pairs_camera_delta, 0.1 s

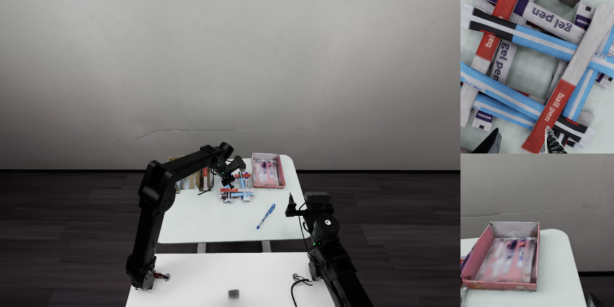R 283 169 729, -5 -60 79, 100 2 8, 88. L -10 127 893, 28 51 81, 42 70 -58, 33. Camera 863, -3 -64 -77

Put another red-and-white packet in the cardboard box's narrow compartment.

R: position x=+0 y=+0 z=+0 | L: position x=+32 y=+27 z=+4 rotation rx=+0.1 ry=+14.8 rz=+14.5 grip=+2
